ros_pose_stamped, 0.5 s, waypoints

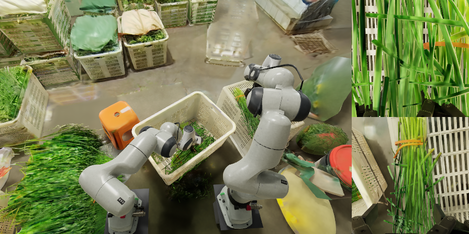R 626 -558 141, -1 0 -100, 18 -98 -1, 88. L 449 -133 -323, -5 -12 -99, -84 -54 11, 54. Camera -186 37 1144, 56 -3 -83, -6 -100 0
right_pose: {position: {x: 0.6261, y: -0.5580, z: 0.1405}, orientation: {x: -0.996, y: -0.093, z: 0.003, w: 0.002}}
right_gripper: {position: 0.0878}
left_pose: {position: {x: 0.4487, y: -0.1332, z: -0.3226}, orientation: {x: 0.877, y: -0.476, z: 0.005, w: 0.064}}
left_gripper: {position: 0.0537}

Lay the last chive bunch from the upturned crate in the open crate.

right_pose: {position: {x: 0.6288, y: -0.5668, z: 0.0660}, orientation: {x: -0.995, y: -0.101, z: -0.001, w: 0.002}}
left_pose: {position: {x: 0.4480, y: -0.1334, z: -0.3225}, orientation: {x: 0.877, y: -0.476, z: 0.005, w: 0.064}}
left_gripper: {position: 0.0648}
